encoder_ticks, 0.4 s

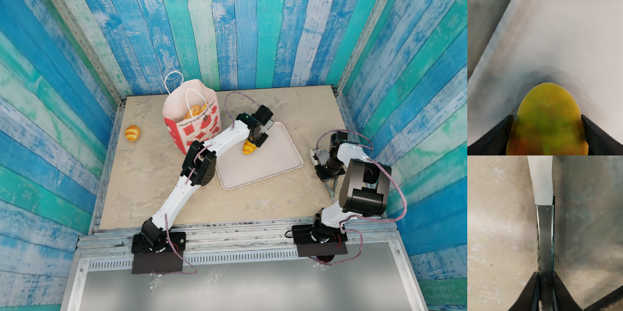R joints -16 87 45 -48 0 -29, 219 -367 24, 0 1 -100, 22 -97 -1, 9. L joints -45 152 138 -54 -7 1, 434 -107 28, 36 -19 -92, -68 -72 -12, 45. Camera -190 11 980, 49 -1 -87, -5 -100 -2
1860,3036,2561,1498,2045,1715,9,1534,3774,3621,1433,1968,2057,45

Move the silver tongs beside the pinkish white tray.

1860,3036,2561,1498,2045,1715,0,1531,3764,3602,1451,1959,2056,0
